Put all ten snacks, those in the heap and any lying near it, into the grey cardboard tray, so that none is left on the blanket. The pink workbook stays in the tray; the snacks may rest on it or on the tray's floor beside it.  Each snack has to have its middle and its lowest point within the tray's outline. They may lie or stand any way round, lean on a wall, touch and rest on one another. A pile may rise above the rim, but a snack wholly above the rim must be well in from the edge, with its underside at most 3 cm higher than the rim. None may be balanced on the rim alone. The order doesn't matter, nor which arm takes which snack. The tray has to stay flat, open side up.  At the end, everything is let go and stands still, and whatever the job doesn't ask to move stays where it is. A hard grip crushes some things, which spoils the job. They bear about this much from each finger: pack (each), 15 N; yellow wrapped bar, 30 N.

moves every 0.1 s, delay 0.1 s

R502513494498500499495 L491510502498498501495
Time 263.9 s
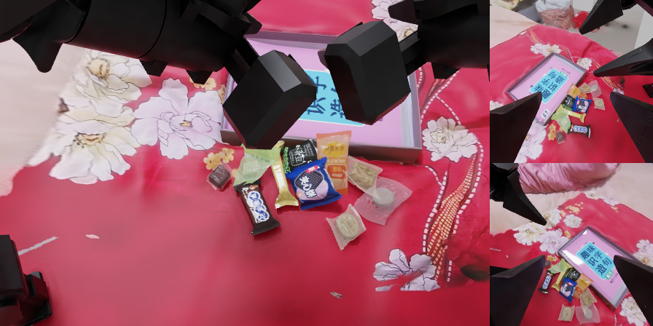C561 R526571318453563561579499562087 L509573314567565537550499413087

R505526489496500498495 L482520503496497503495
R509545479484502493495 L468535505488490513495
R512557473474505489495 L459544505480485521495
R514565470465509482495 L457549506474481528495
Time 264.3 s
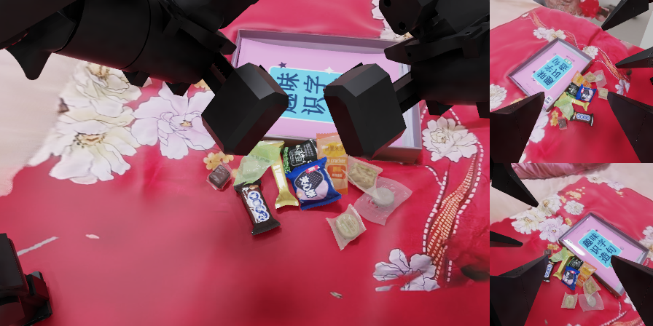C561 R529583312459574553580502560075 L500583315555576535558496418076

R514567471461512478495 L460549506472480530495
R513567473464512477495 L462552504472479530495
R512568475468512477495 L463556504473479528495
R508563482480507484495 L474555503482485519495
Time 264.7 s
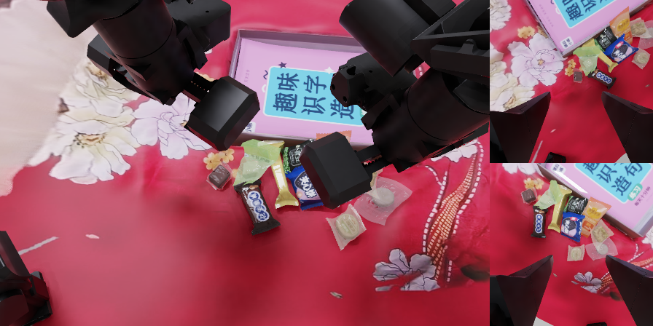C561 R535610301491599512590503544066 L483603317511599511580497441066

R505555489490503492495 L484550502490491510495
R502540495497501497496 L494538500497497503495
R501528498499500499495 L499527500499499501495
R499513501 L501513500500500500495
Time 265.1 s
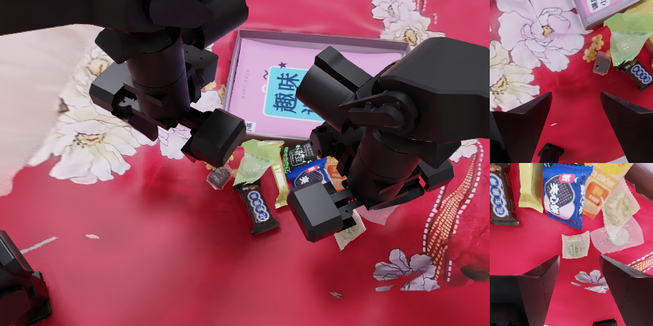C561 R537630296503600498592498539053 L477621317497600498587501450057

R499505500500500500496 L501503501500500500495
R499500500500500500495 L500500501500500500495
L500500500500500500495
L500500500500500500495
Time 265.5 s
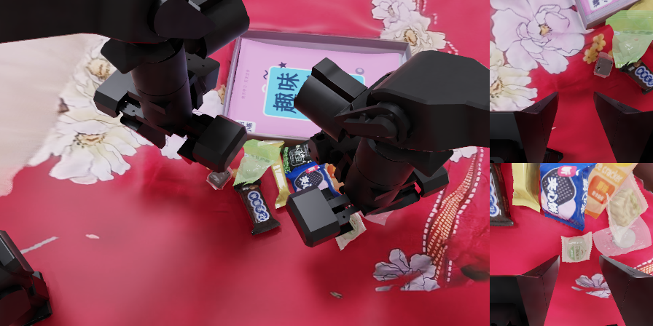C561 R537632296503600498592498539052 L477623317497600498587502450047

L501500500500500500495
L500500500500500500496
L500500500500500500495
hold
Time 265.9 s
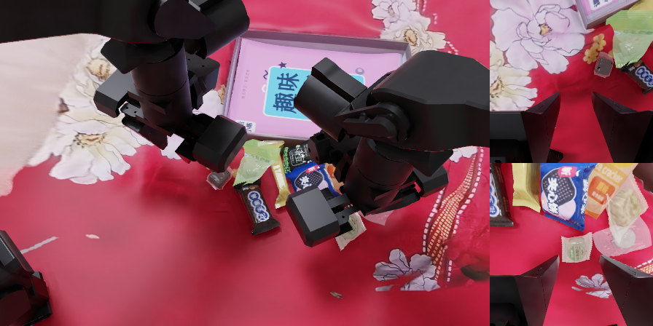C561 R537632296503600498592498539051 L477623317497600498587502450036

L500500500500500500505
hold
hold
R500503499500502500500
R499506499500503501500
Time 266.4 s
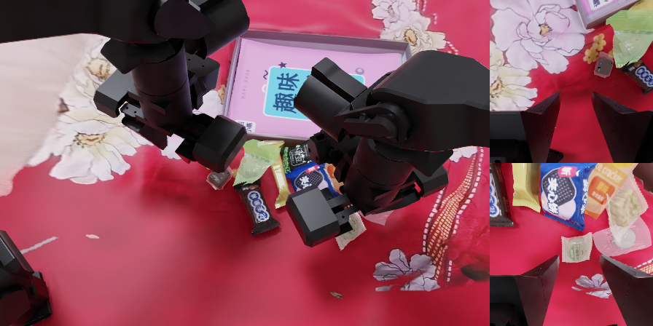C561 R537632296503600498592498539051 L477623317497600498587502450039

R499507499500503501500
R499508498500503500500
R499508498499503500500
R499508499
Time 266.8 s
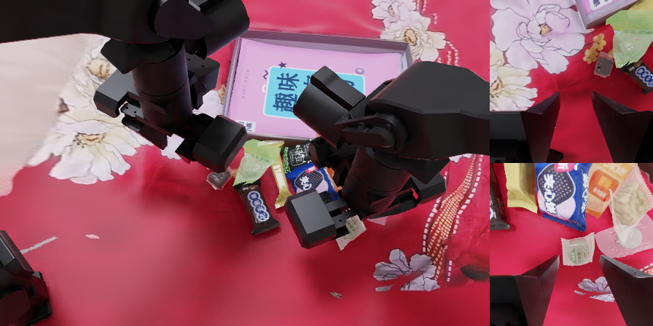C561 R537635295502600498594499535051 L477623317497600498587502450039

R500507500
R500507499
R500508499
R500508500
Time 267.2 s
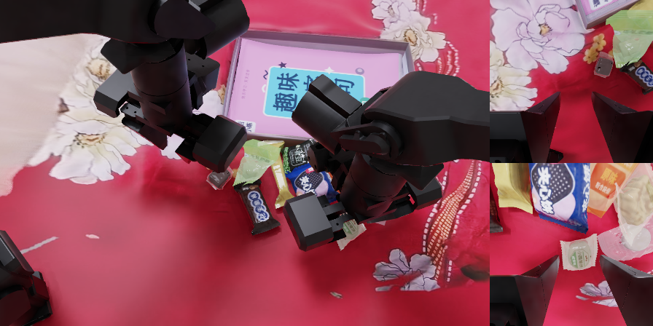C561 R537638295502600498594499534051 L477623317497600498587502450039

R499508500
R500508500
R500509499
R500508499
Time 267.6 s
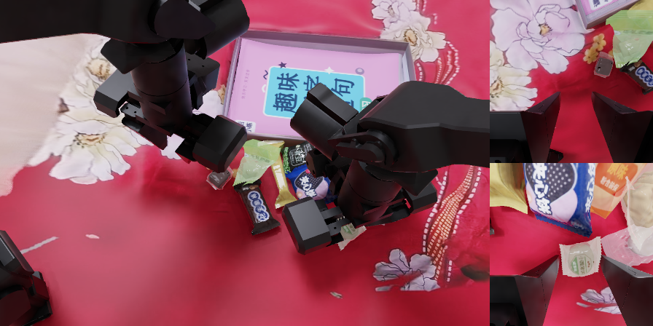C561 R536641295502600498594499534051 L477623317497600498587502450039

R500509499
R500500500500500500500
R500500500
R499502500
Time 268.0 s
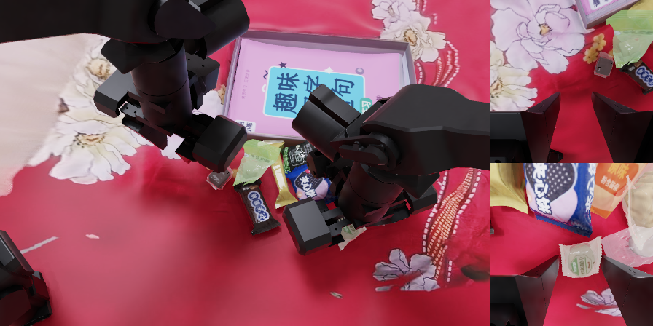C561 R536641295501600499594500534051 L477623317497600498587502450039

R500503500
R500502499
R501501499
hold
R500502499
R500500500500500500495
R501498500500500499495
R500498500500500500495
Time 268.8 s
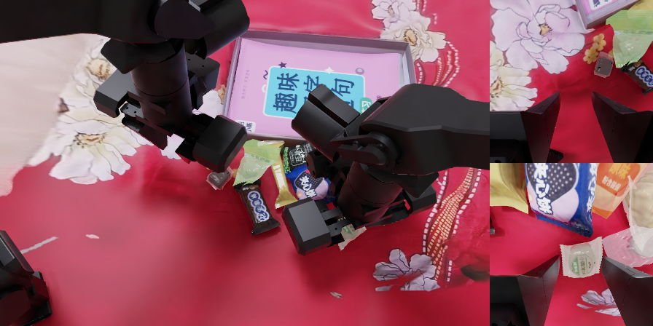C561 R536641295501600499594500534046 L477623317497600498587502450039

R500498500500500500495
R500499499500500500495
hold
R500499500500500500496
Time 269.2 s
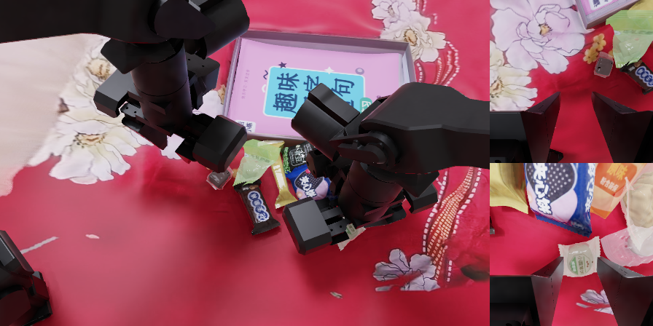C561 R536640295502600499594499534039 L477623317497600498587502450039

R500500500500500500495
hold
hold
hold
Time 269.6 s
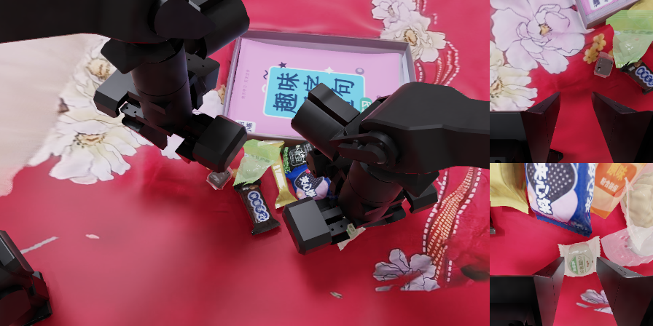C561 R536640295501600499594499534036 L477623317497600498587502450039

hold
R499499500500500500495
R500498500500500500495
R500488501500500500495
R500477501500501500508
R503469522500504500500 L506500499500502499500
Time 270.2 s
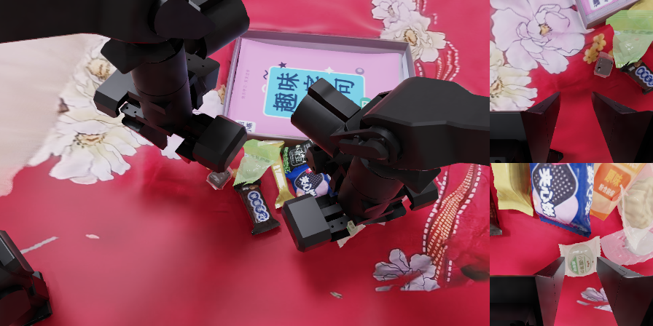C561 R536637296501600499594499534035 L477623317497600498587502450039

R506468541500508500500 L512501498500504499500
R509481560500510500500 L520502498501506499500
R511494567500510499500 L524502498501507500500
R512502569499508499500 L523504498500506500500
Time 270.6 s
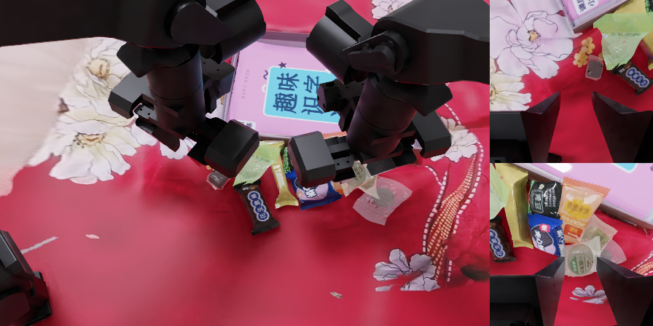C561 R539628313501600498597499523035 L482624317498600498584501445039

R511503569499506500500 L521505499500505500500
R508517551500504500500 L512507500
R505530533 L506508500
R502531514 L501506500
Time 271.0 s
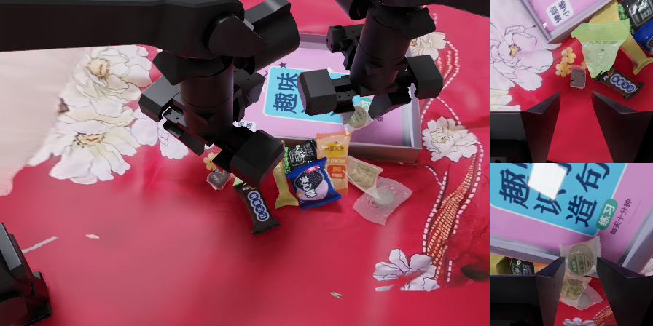C561 R543633336502600497599499516035 L489626316497600498580501440039

R500523505 L500502500
R500512499
R500504499
hold
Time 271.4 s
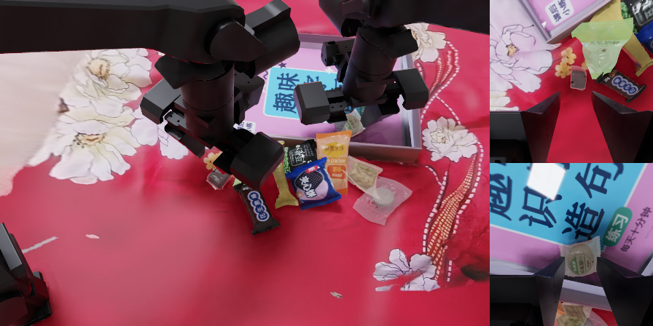C561 R543641338502600497599499516035 L489627316497600498580501440039

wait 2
R499500500500500500514 L501503499500501500500
R500502501499500500513 L502506498
R500500500499500500507 L502508497500502500500
R500497500 L501508498
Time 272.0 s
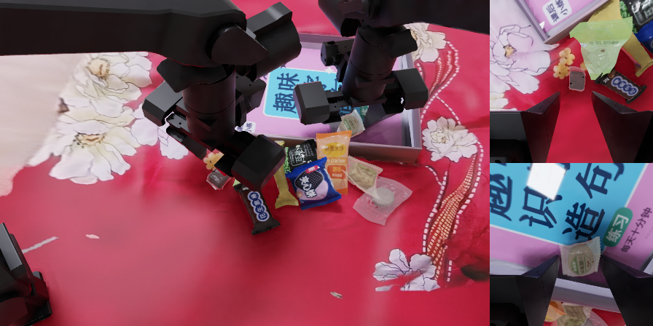C561 R543641339502600497599499516048 L490629316498600498580501440039

R500494500 L501508498500502500500
R500491500 L501508499
R500490500 L500508499
R500490500 L500508500
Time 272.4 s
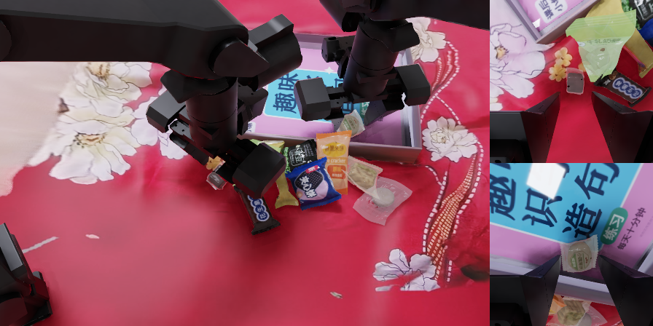C561 R543639339502600496599498516047 L490632315498600498579501438039

R500491500 L500509499
R500491500 L500509499
R500491500 L499508500
R501491499 L499508500
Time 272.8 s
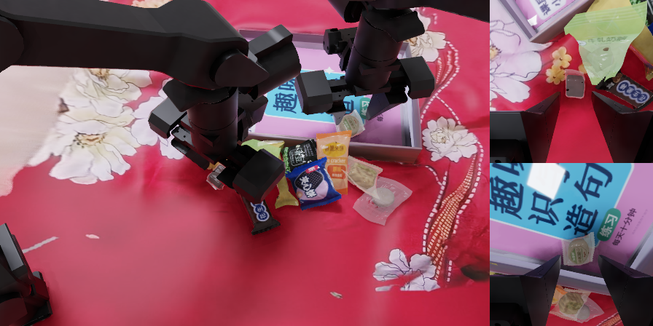C561 R543635339502600496599498516047 L490635315498600498579501438039

R501491500 L500508500
R500491500 L500509500
R500491500 L500508500
R500491500 L499508500
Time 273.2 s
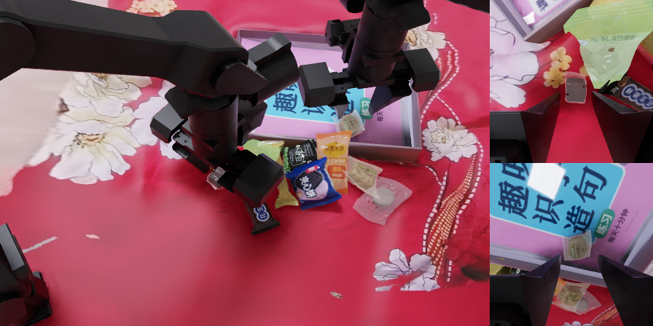C561 R543631339502600496599498516047 L490638315498600498579501438039

R500494500 L499508500
L500508500
L500508499
L499509499
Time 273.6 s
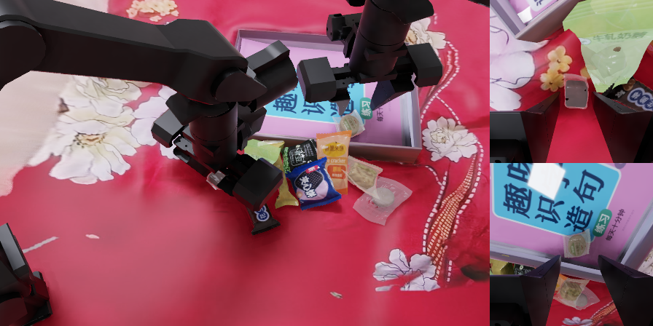C561 R543629339502600496599499516047 L490640315498600498579501438039

L500500500
L500500500500500500500
L500502500
L499503500
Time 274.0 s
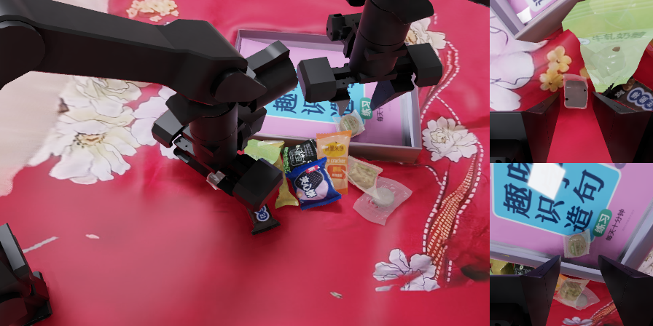C561 R543629339502600496599499516047 L490640315498600499578500438038

L500502500
L500502500
R500497498500499500500 L500500500500500500495
R501494496501498500500 L500498501500500500495
R502494490501494500500 L500498501500500500495
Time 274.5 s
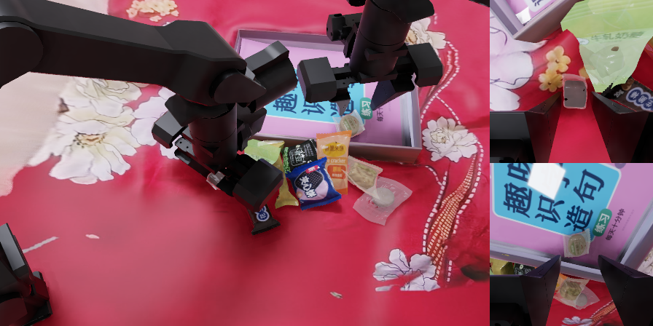C561 R543629339502600496599499516047 L490640315499600499578500438033

R504496485500490500500 L500498501500500500495
R505499479500486500530 L499499500500500501495
R505499475500484500530 L500498500500500500495
R506499472500482500517 L500499501501500500495
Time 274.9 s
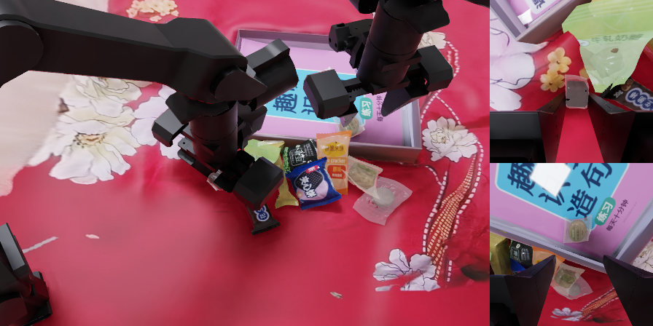C561 R545627332502600497595499531070 L490640315498600499578500438025

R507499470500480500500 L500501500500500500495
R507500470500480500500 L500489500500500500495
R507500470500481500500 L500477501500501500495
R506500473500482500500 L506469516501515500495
